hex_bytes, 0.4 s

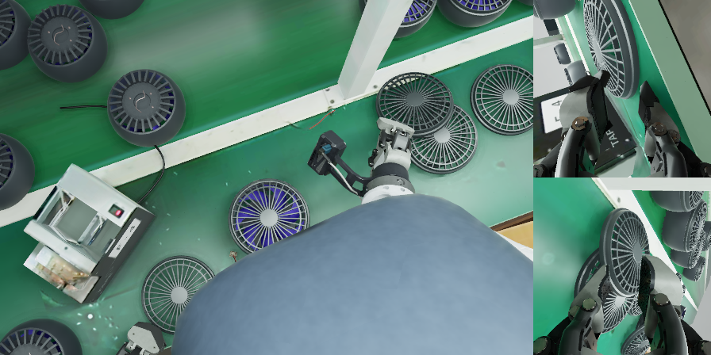R 205 941 239, 14 60 79, 27 -79 55, 26. L -195 1001 -101, 46 47 75, -24 88 -40, 25. Camera 1024, 0 99 17, 100 0 0

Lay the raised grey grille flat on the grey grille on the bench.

81C73C8DE71B60E6A2C8D800800800800800800C7F
